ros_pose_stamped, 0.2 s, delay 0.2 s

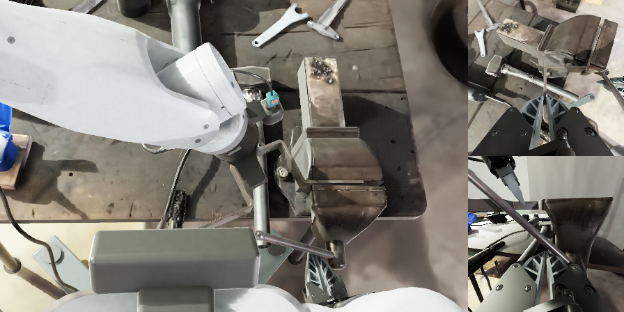R 155 -215 74, 97 15 -16, 16 -99 -1, 0. L 288 -113 155, 16 -39 -91, -92 -39 0, 5. Camera -8 7 847, 39 -13 -91, -5 -99 12
right_pose: {position: {x: 0.1550, y: -0.2155, z: 0.0737}, orientation: {x: -0.761, y: -0.056, z: -0.645, w: 0.055}}
right_gripper: {position: 0.0000}
left_pose: {position: {x: 0.2885, y: -0.1125, z: 0.1549}, orientation: {x: 0.814, y: -0.539, z: 0.179, w: 0.120}}
left_gripper: {position: 0.0046}

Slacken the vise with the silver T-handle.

right_pose: {position: {x: 0.1589, y: -0.2788, z: 0.1045}, orientation: {x: -0.754, y: -0.061, z: -0.652, w: 0.053}}
left_pose: {position: {x: 0.2883, y: -0.1126, z: 0.1550}, orientation: {x: 0.814, y: -0.540, z: 0.179, w: 0.121}}
left_gripper: {position: 0.0000}
